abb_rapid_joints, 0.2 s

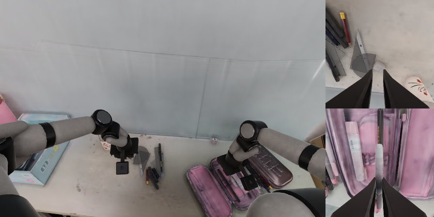R joints -46 61 -58 -102 -88 -67 -24, 367 -255 69, 0 0 -100, -36 93 0, 9. L joints -69 41 -83 -87 -45 -37 -48, 424 143 93, 9 0 -100, -6 100 -1, 17. Camera -4 -13 792, 71 2 -70, 1 -100 -2
T_ROB_R: MoveAbsJ [-46.5,61.4,-58.2,-101.7,-87.9,-67.0,-24.2], vmax, fine, tool0;
T_ROB_R: g_MoveTo 9.2;
T_ROB_L: MoveAbsJ [-69.2,41.4,-82.8,-87.4,-44.9,-37.3,-48.2], vmax, fine, tool0;
T_ROB_L: g_MoveTo 16.5;

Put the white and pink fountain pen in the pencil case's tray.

T_ROB_R: MoveAbsJ [-43.0,62.9,-56.8,-101.4,-96.7,-67.2,-16.4], vmax, fine, tool0;
T_ROB_R: g_MoveTo 0.0;
T_ROB_L: MoveAbsJ [-68.5,37.8,-81.5,-83.9,-40.1,-40.8,-51.4], vmax, fine, tool0;
T_ROB_L: g_MoveTo 16.9;
